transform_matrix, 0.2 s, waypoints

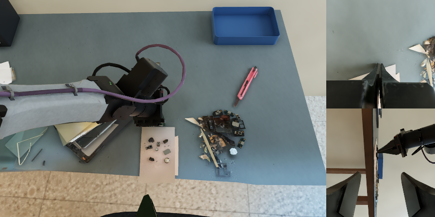R 70 72 15, 93 36 0, -1 2 100, 68. L 283 36 17, 36 -39 -85, -13 -92 37, 0. Camera -17 21 674, 46 2 -89, 0 -100 -2
right matrix: -0.362 -0.006 0.932 0.070 0.932 0.020 0.362 0.072 -0.021 1.000 -0.002 0.015; gripper: 0.068
left matrix: 0.925 -0.132 0.356 0.283 0.018 -0.921 -0.389 0.036 0.379 0.366 -0.850 0.017; gripper: 0.000

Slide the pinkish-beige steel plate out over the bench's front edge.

right matrix: -0.359 -0.002 0.933 0.071 0.933 0.021 0.359 0.073 -0.021 1.000 -0.005 0.015
left matrix: 0.945 -0.143 0.294 0.245 -0.030 -0.934 -0.355 0.047 0.326 0.327 -0.887 0.015
